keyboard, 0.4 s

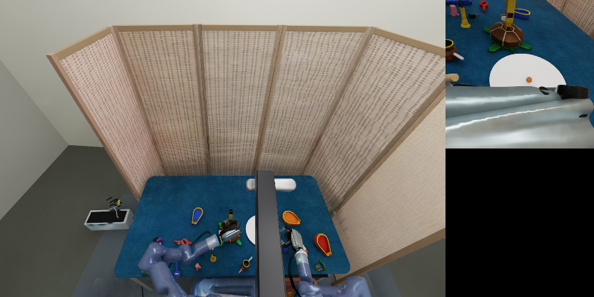R 350 1182 425, -80 49 33, 28 -18 94, 36, tips -34 79 132, -32 138 133, -28 83 92, -42 84 79, -72 97 93. L 46 1099 482, -4 30 95, 100 2 3, 17, tips 16 84 122, 13 125 124, 15 85 84, 29 85 71, 58 99 87. Camera 1302, 0 72 70, 100 0 0

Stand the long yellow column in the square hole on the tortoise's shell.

R> x2 L> f11 w1 x17
